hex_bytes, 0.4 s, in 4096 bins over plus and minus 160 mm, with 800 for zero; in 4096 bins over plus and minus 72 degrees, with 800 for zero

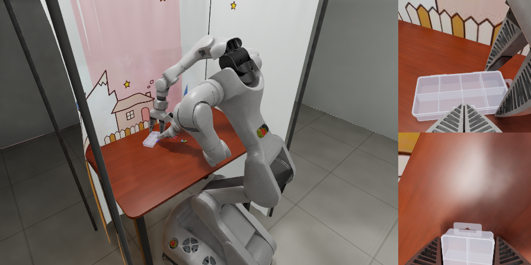R -276 897 1308, -21 97 -8, 94 18 -29, 63. L -252 888 1242, -71 64 31, 40 0 92, 0. Base. Camera 923, 0 56 83, 100 0 0

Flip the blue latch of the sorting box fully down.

80080080080080080086573F81982D7FE7F47FCFFF800800800
